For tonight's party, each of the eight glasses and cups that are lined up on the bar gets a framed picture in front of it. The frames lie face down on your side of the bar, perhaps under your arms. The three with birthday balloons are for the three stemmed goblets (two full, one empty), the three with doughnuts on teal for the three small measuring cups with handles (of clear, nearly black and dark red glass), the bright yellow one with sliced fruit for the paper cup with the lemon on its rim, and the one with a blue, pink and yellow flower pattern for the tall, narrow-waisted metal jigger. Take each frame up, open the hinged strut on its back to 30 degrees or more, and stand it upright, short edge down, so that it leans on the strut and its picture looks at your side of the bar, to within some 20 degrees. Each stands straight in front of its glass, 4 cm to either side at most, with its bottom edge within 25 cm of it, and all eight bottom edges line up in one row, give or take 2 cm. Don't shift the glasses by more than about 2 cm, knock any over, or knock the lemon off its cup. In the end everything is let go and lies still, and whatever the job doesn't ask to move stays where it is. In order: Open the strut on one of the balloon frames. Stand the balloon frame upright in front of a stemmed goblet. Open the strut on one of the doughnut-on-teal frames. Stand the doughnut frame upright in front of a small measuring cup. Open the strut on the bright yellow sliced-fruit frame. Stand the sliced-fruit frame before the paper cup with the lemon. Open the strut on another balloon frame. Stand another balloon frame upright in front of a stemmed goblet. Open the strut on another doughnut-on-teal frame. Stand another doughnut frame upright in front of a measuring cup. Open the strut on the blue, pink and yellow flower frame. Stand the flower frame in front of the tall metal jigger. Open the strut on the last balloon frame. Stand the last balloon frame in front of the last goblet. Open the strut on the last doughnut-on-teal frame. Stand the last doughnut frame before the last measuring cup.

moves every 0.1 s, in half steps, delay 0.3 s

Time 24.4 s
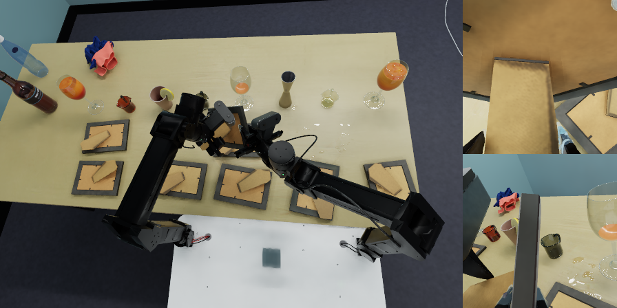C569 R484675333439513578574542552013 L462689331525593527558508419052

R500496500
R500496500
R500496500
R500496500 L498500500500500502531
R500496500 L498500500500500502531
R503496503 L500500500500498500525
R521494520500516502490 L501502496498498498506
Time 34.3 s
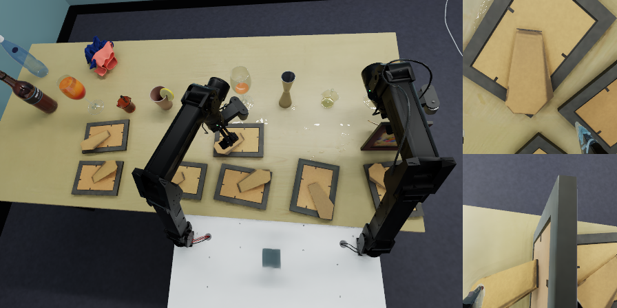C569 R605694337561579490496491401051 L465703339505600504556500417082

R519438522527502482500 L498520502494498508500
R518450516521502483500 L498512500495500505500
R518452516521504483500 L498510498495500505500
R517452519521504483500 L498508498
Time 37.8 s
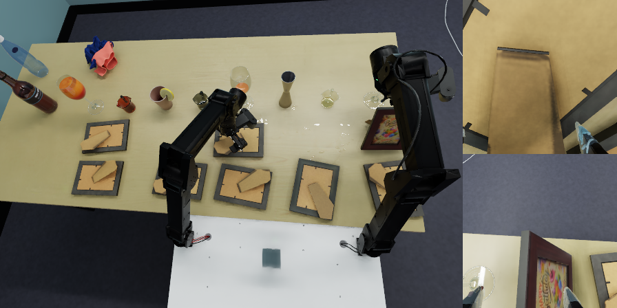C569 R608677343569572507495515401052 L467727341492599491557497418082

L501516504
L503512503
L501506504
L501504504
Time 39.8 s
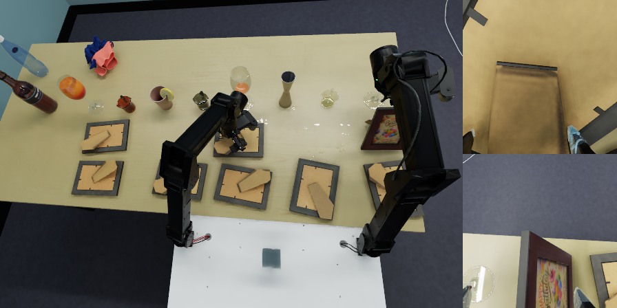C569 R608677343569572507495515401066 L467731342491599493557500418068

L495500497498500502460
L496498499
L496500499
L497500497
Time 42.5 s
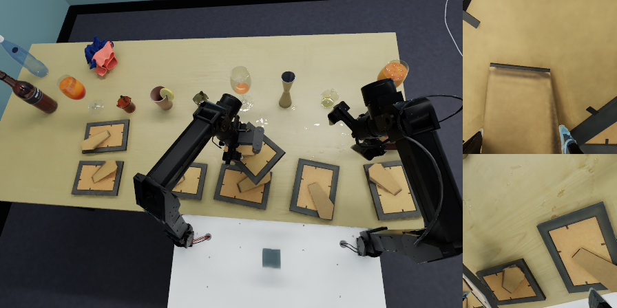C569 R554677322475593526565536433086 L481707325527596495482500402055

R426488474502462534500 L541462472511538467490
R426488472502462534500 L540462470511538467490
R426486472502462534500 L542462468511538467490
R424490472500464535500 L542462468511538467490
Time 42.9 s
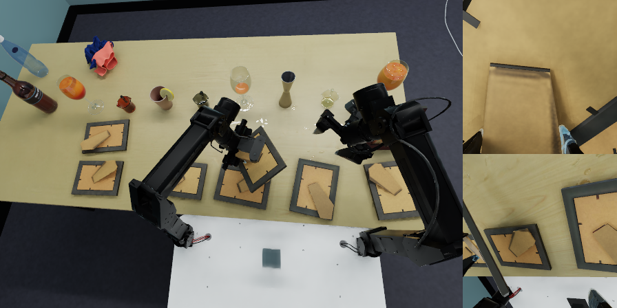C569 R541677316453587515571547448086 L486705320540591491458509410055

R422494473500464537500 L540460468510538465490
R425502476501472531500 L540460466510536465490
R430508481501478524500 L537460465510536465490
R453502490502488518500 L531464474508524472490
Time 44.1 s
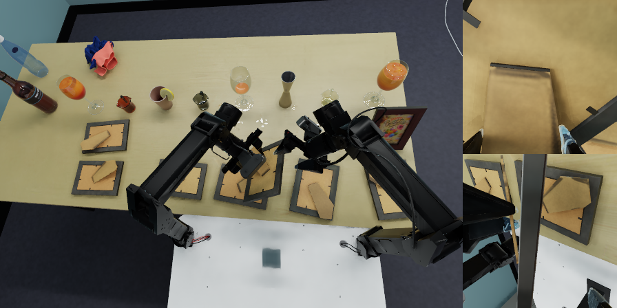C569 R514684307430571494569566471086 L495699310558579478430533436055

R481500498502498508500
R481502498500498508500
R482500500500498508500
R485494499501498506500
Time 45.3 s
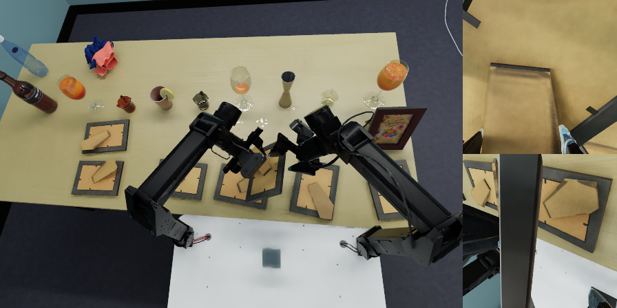C569 R509688307429570495568567471086 L496697310561576478432536436055

R500496500
hold
R500498500500500500460
R500498500500500500460
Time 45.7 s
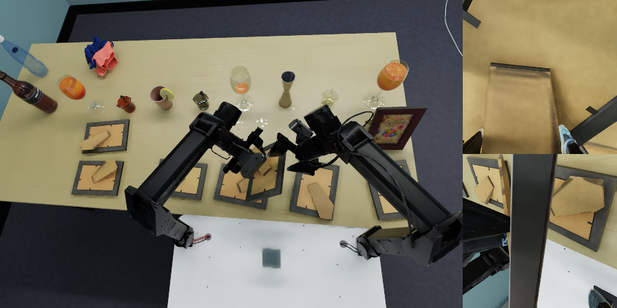C569 R509687307428569494567568471086 L496697310561576478432536436055

R500500500500500500460
R500500500500500500460
R500500498500500500462
R500500498500500500478
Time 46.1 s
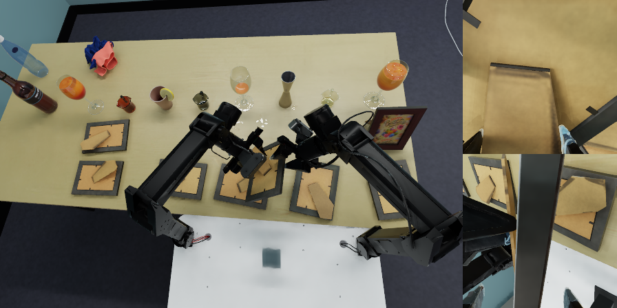C569 R509687307428569494567568472052 L496697310561576478432536436055

R500500500500500500488
R500500500500500500489
R500500500500500500489
hold
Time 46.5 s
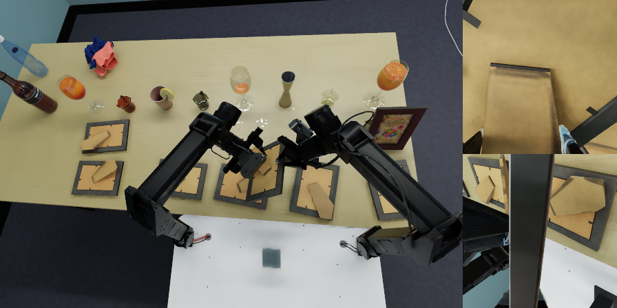C569 R509687307428569494567568471013 L496697310561576478432536436055

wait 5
L494496501512492509490
L488490503523484519490
L487486505531480526490
L487486505532480525490
L489488505530482524490
L489490505528484522490
L491492504522488517490
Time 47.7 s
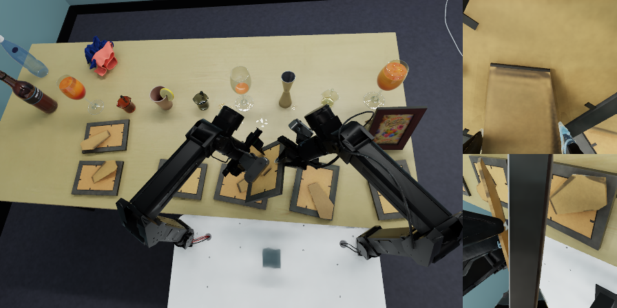C569 R509686307427568494567569471013 L494694310553585495434538435055

L492492502522488517490
L492490502523486519490
L490490502523488519490
L492496502513494511490
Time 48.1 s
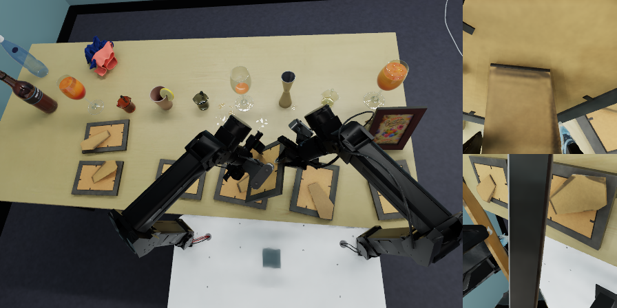C569 R509686307427568494567568471013 L493692310542590514436540435055

L495500503506498507490
L497500503
L497500503
L497502503
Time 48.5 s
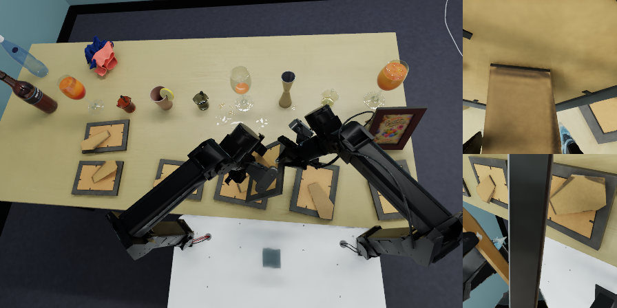C569 R509686307427569494567568471013 L492690309534591525437541435055

L497502503
L497502503
hold
hold
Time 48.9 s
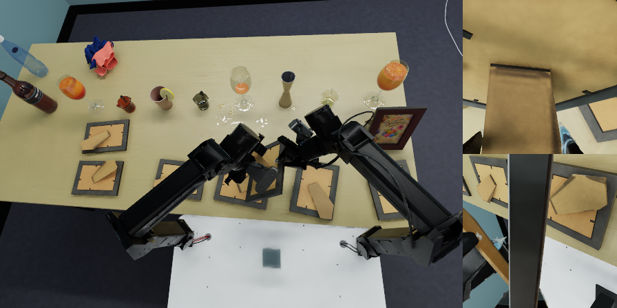C569 R509686307427568494567569471013 L492690309533591525437541435055

hold
L498502502502502502516
L498502502502500502516
L498502502500500502513
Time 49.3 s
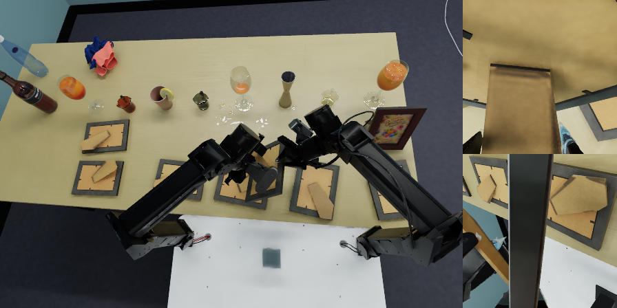C569 R509686307427568494567569471013 L492690309533591526436541435055

R494492491495498507490 L497500505
R494490491495498507490 L497500505
R494492493497498505490 L499498504
R497492497
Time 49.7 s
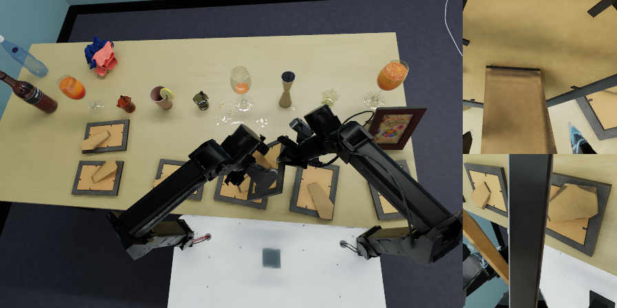C569 R510688308430571496569567472013 L492690309532591525434541437070

R500494498 L493476495
R500496498 L485454489
L472446492499492496500
L463448498499486494500
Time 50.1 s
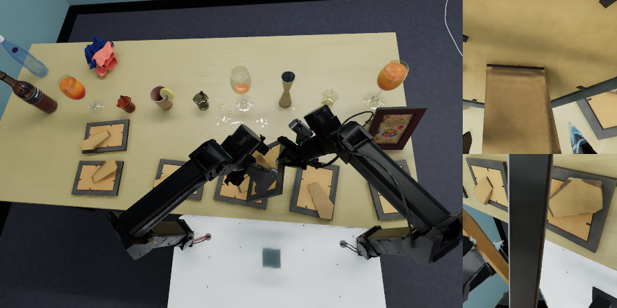C569 R509687307428569494568568472013 L492689309532591526434541437070

R491516514489512507490 L458454512499480488500
R482532531480524513490 L455456518498476484500
R473538545477532517490 L454458525500472482500
R469534552475534518490 L454458525499470480500
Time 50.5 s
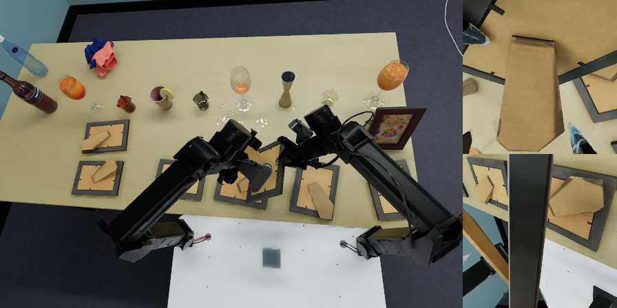C569 R509687307428569494568568472013 L488680309533590528439543434070

R465520561478534519490 L454464525499470480500
R462512566478534519490 L454468523499468478500
R461506571477534517490 L456480516497468478500
R459504573475534518490 L458490512497466476500
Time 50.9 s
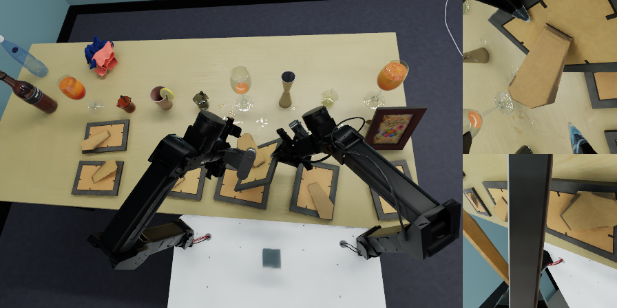C569 R505694314421561499552568448013 L477671315537585537460551424070

R456496568476534520490 L463510507495466477500
R451486563479534523490 L466520504497466476500
R441472548479530525490 L484534510496474481500
R441466538481528525490 L500538516497482486500
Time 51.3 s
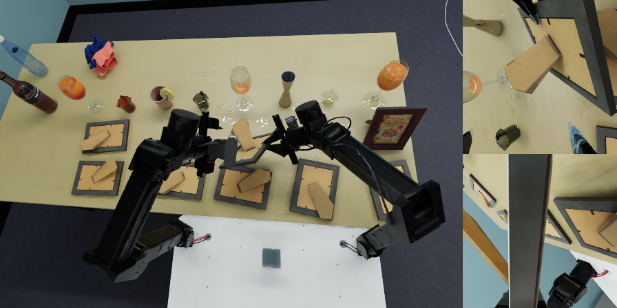C569 R498697326415553507532562428013 L467668318538581545485553417070

R459472526488520519490 L507528515500490490500
R482486519496512509490 L512522518503496493500
R497496515502508502490 L517520521
R499498513504506501490 L517520519
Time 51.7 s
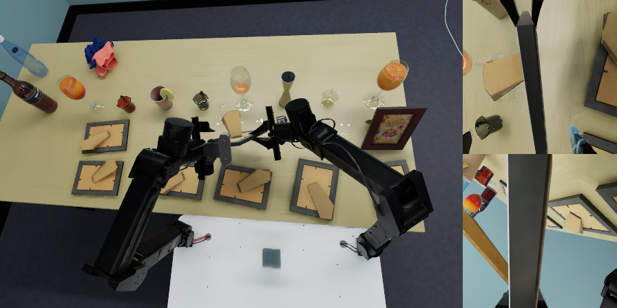C569 R488693332410542514512553416013 L464676319538579548503551414070

R499498513506504501490 L514518515
R499498513506504501490 L511516514
R500498510506504499490 L509514514
R500498510 L509510512
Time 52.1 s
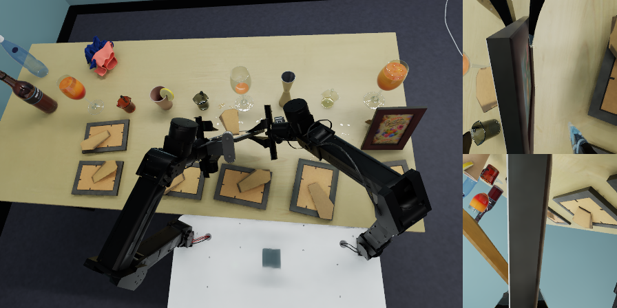C569 R486692333410540515508551414013 L466680322539578549505551414070

R499498506 L509510510
L508512508
L509512510
L509510510
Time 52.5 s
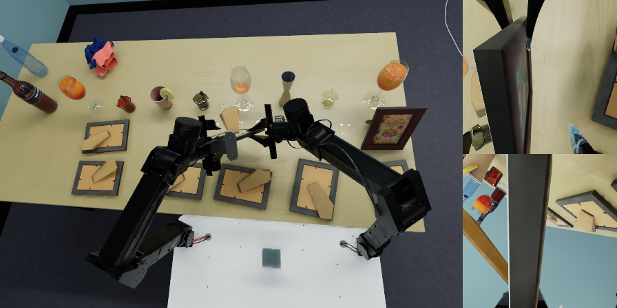C569 R487692334410540517507552415013 L467682324539578549505552415070

L506506507
L503504503
hold
hold
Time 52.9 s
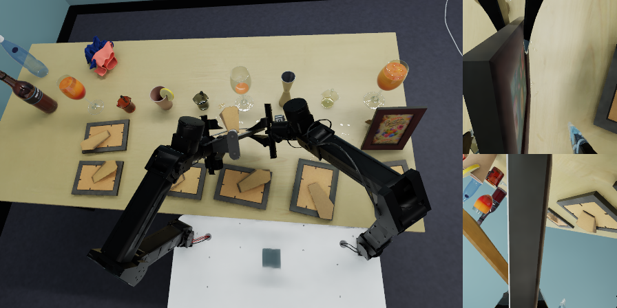C569 R486692335410540518507553415013 L468684325539578549505552415070

hold
L501496504500500500460
L501492504500500500460
L498490502500500500460
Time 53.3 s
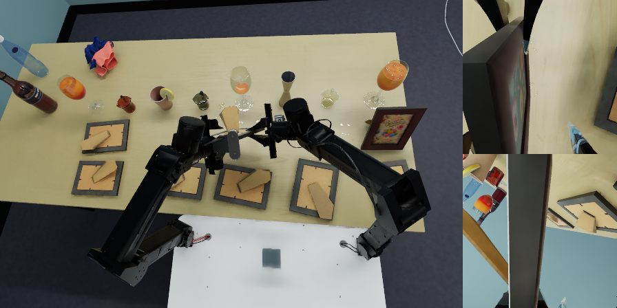C569 R486692335410540518507553415013 L468684326539578550505552415070

L498492500500500500464
L500496500498500500477
L500500498498502500488
L499500496498502500489
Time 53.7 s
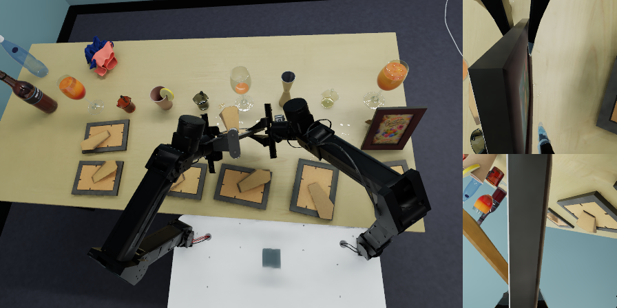C569 R486692335410540518507553415013 L469683326539577550506552415019

L501500496498502500489
hold
hold
hold
hold
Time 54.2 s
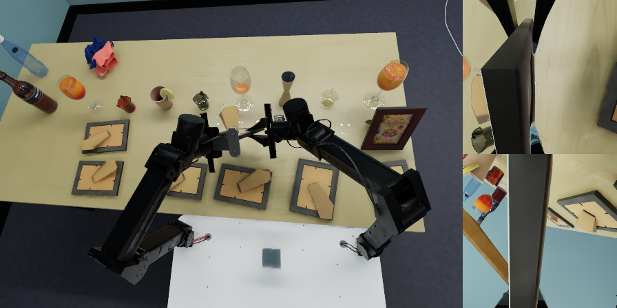C569 R486692335410540518507553415013 L469683327539577550506552415013

hold
R500502500500500500540
R500502500500500500540
R502502500500500500540
R502506500498500498532 L502492510505498497490
R502506498496500499518 L502492510505498497490
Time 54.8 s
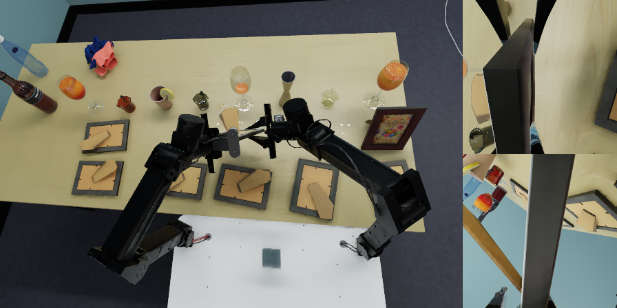C569 R486691335410539518507554416032 L468683326538579548505550414013

R501506496496500499507 L502494508
R502506498 L499496504
R502504498 L498496502
R500504498
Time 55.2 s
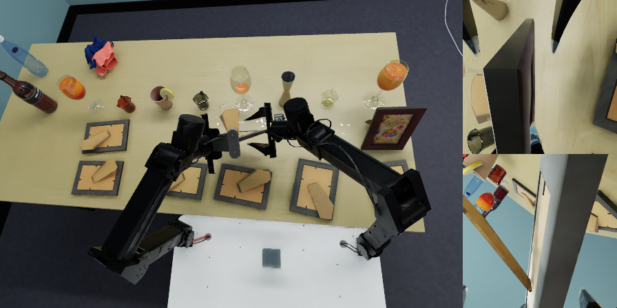C569 R486691335410539518507554416073 L469683326539579548505551414013

R523492495 L500498502
R547482489
R561474488
R560474486
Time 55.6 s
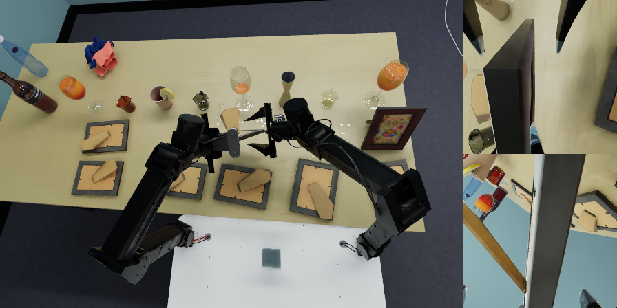C569 R487692335410540517507553415074 L469683326539578549505551414013

R557482479512490499500 L471500490492498512490
R553488471520480497500 L441500483485498522490
R540498468528472496500 L422506475478498530490
R527504467532468497500 L422512471474498531490
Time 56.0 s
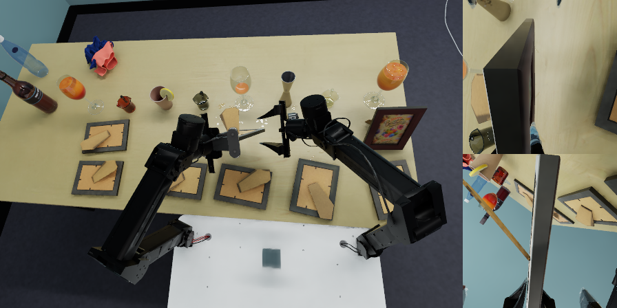C569 R498687333410539518506553416074 L468683326538578549506551414013

R517510467534468498500 L423510466472500531490
R516510470536468498500 L423508466472500531490
R512510471536468498500 L421508467470500531490
R512510471536468498500 L421508467468500532490
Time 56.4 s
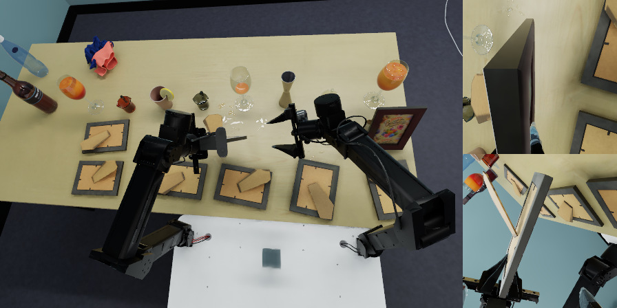C569 R505686328408538510520566428074 L455682323524588540502541409013

R510510473537468500500 L430512483467502528490
R508514473535468500500 L439514495465502525490
R506514474535468502500 L466522520471504515490
R506512474535468502500 L488526536475504508490
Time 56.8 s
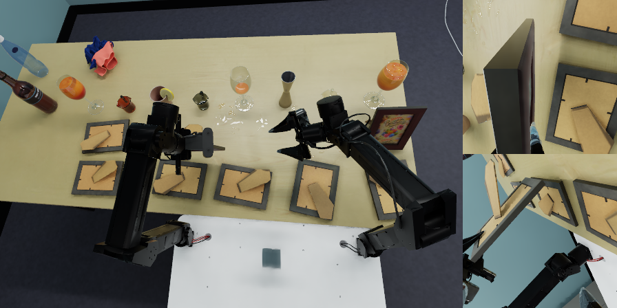C569 R507688323408539501533579449074 L441682320507596526498526404013

R508512472535468502500 L500526543481504504490
R508514472535468502500 L501526541480502503490
R508514472535468502500 L500530529480502503490
R508512472535468502500 L498536519478502503490
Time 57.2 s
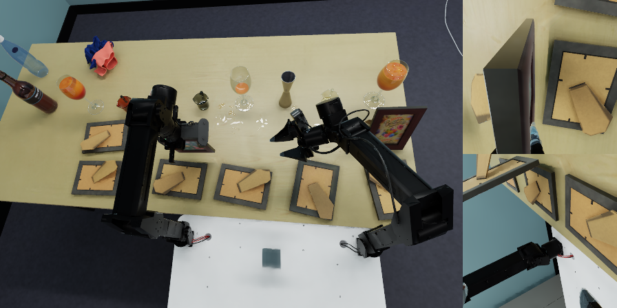C569 R509690319409540492541588474074 L436685328500599512496512401013

R508512472533466503500 L498534509480502503490
R508514472533466503500 L498530502482502502490
R508514472533466503500 L499524496484502502490
R510514473533466503500 L499522494486502501490
